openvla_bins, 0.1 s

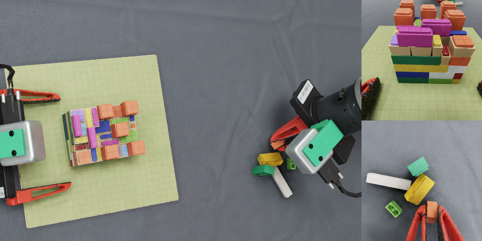R 143 25 799, -62 34 71, -63 -75 -19, 11. L -153 26 692, 72 -6 69, 14 99 -6, 98. Camera 704, 39 -11 -91

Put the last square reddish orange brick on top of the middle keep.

127 128 128 128 128 128 0 128 128 128 128 128 128 255
